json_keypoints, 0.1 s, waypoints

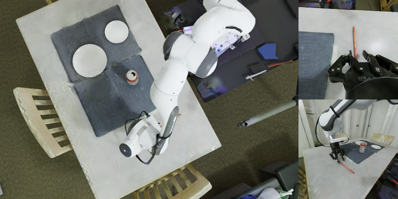R 481 327 30, -57 -6 -82, -10 99 0, 48. Camera 558 320 1410, -7 -12 -99, -90 44 1
{"arm": {"points": [549.6, 334.0, 128.4, 484.1, 293.5, 30.4, 477.3, 360.8, 30.5]}}

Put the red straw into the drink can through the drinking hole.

{"arm": {"points": [549.6, 334.1, 121.2, 484.8, 292.6, 22.9, 477.4, 360.5, 22.9]}}
